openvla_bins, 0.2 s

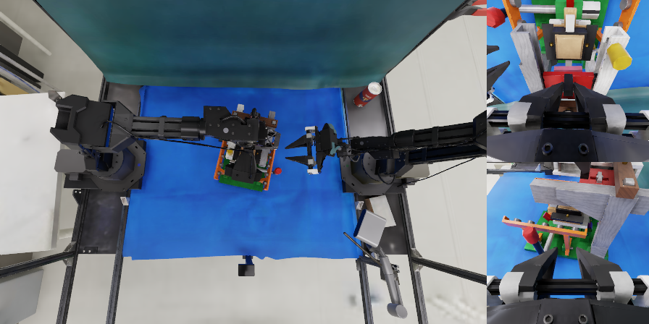R 154 -31 697, -92 7 40, 1 -98 20, 28. L 23 -74 631, 2 -5 100, -98 -20 1, 14. Camera 801, 2 -21 -98

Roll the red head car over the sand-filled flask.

128 128 128 128 128 128 113 125 138 126 128 128 128 0
